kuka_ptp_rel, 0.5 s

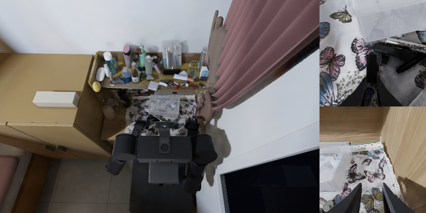R joints 24 -3 -3 -129 3 -2 36, 317 -221 137, 92 -10 -37, -10 -99 0, 30. L joints -8 -19 -24 112 14 7 -55, 334 134 17, 61 -25 -76, -36 -93 2, 15. Camera -193 27 1303, 46 0 -89, 2 -100 1

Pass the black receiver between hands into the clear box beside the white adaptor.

L: PTP_REL {A1 0.17, A2 -0.07, A3 -0.16, A4 0.78, A5 -0.43, A6 0.23, A7 -0.80}
L: GRIP(2.2)
